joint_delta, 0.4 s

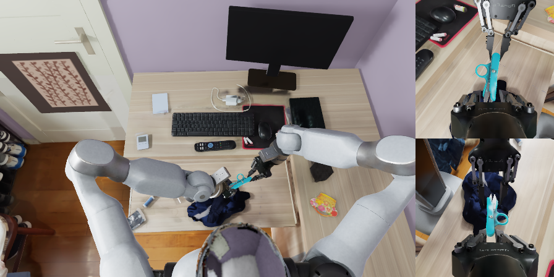R joints -137 -50 69 99 44 -1 -44, 393 -132 149, -14 40 -91, 92 39 3, 18. L joints -26 -60 97 -116 -104 20 -27, 370 -63 128, 25 -47 -85, -88 -48 0, 39. Camera -9 42 1314, 46 0 -89, -4 -100 -1

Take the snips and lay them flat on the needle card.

R500500500500500500500491 L499501501498503501503505
